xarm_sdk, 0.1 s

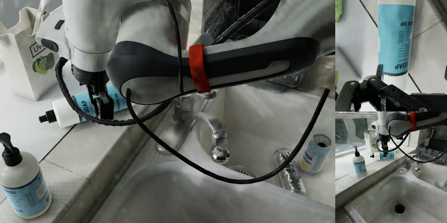R 783 115 80, 33 -16 -93, -78 51 -37, 87. Camera 379 522 569, 35 -64 -68, -87 -49 0
arm.set_servo_cartesian([782.6, 114.9, 80.2, -158.6, 2.2, -122.3])
arm.set_gripper_position(846)

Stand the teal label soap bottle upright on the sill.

arm.set_servo_cartesian([792.6, 104.7, 98.4, -156.0, -1.8, -125.8])
arm.set_gripper_position(849)
